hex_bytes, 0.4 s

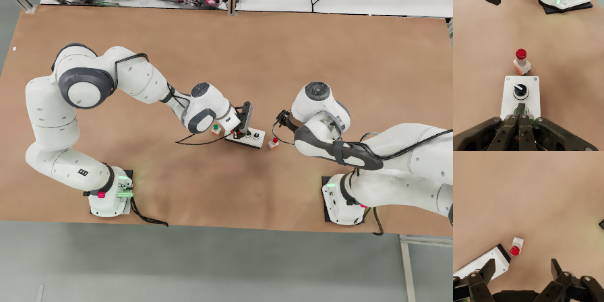R 265 1000 363, 2 100 -1, 69 -2 -73, 87. L 104 1085 396, 54 83 -16, -26 -2 -97, 0. Camera 1180, 1 96 28, 100 -1 0

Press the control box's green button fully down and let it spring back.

8028027FC7F981E7F900F7C98028578097F5800FFF
